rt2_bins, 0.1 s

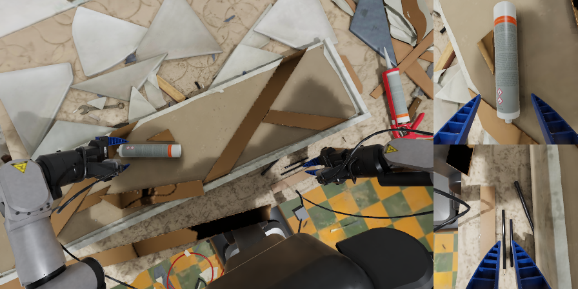R 131 -326 91, 11 46 -88, 99 -10 8, 17. L 498 219 146, 1 -50 -87, -83 48 -28, 77. Camera 313 -40 795, 9 -5 -100, -49 -87 0

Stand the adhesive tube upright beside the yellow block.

0 128 128 128 128 128 128 214 127 121 118 128 128 128 75
